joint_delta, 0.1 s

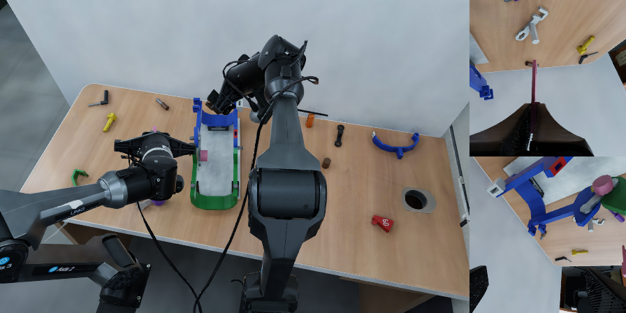R joints 6 95 -86 33 64 110, 378 14 239, 33 54 -78, -92 37 -14, 90. L joints -41 63 -29 70 56 88, 275 154 169, 75 40 -52, -32 92 23, 7. Camera -178 -117 807, 56 11 -82, 20 -98 1

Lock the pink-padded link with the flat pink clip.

R500500500500500500501 L521525461491417493493
